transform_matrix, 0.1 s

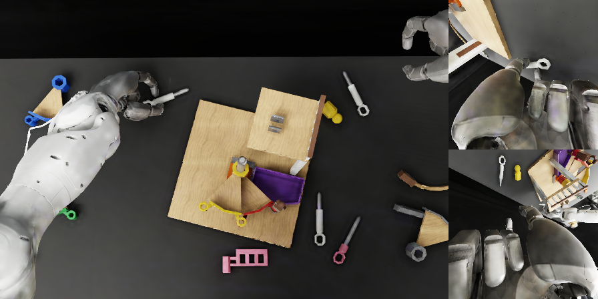R 583 -268 250, 2 26 -97, -100 6 0, 30, tips -50 -75 196, -46 -112 196, -26 -77 96, -8 -80 90, 10 -86 79. L 572 181 15, 0 -54 -84, 88 40 -26, 21, tips -46 80 192, -44 110 193, -25 79 99, -6 81 93, 14 87 84. Camera 260 33 1030, 20 0 -98, 2 -100 0
right matrix: -0.055 -0.998 0.015 0.583 -0.964 0.057 0.258 -0.268 -0.259 0.000 -0.966 0.250; gripper: 0.030; thumb: -0.050 -0.075 0.196; index: -0.046 -0.112 0.196; middle: -0.026 -0.077 0.096; ring: -0.008 -0.080 0.090; little: 0.010 -0.086 0.079
left matrix: -0.475 0.880 -0.001 0.572 0.739 0.398 -0.544 0.181 -0.478 -0.259 -0.839 0.015; gripper: 0.021; thumb: -0.046 0.080 0.192; index: -0.044 0.110 0.193; middle: -0.025 0.079 0.099; ring: -0.006 0.081 0.093; little: 0.014 0.087 0.084

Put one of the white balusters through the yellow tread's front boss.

right matrix: -0.055 -0.998 0.014 0.583 -0.964 0.057 0.259 -0.268 -0.259 0.001 -0.966 0.249; gripper: 0.031; thumb: -0.049 -0.075 0.196; index: -0.046 -0.111 0.196
left matrix: -0.473 0.881 -0.001 0.572 0.738 0.396 -0.547 0.180 -0.481 -0.259 -0.837 0.014; gripper: 0.020
